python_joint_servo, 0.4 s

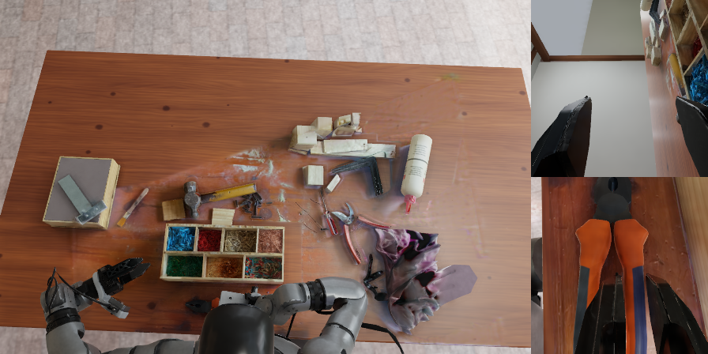R joints -55 -31 68 -42 78 62 -32, 118 56 27, 7 62 -78, 100 -9 1, 17. L joints 17 85 14 26 86 -76 89, 192 259 159, 52 -86 0, -2 -1 -100, 60. Camera 67 -22 1092, 35 1 -94, 5 -100 1
right.servo_j([-0.953, -0.548, 1.181, -0.728, 1.359, 1.081, -0.561])
right.gripper.move(0.017)
left.servo_j([0.298, 1.491, 0.246, 0.451, 1.506, -1.323, 1.554])
left.gripper.move(0.060)

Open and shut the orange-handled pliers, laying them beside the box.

right.servo_j([-0.939, -0.541, 1.200, -0.736, 1.344, 1.078, -0.571])
right.gripper.move(0.000)
left.servo_j([0.297, 1.492, 0.246, 0.451, 1.507, -1.323, 1.555])
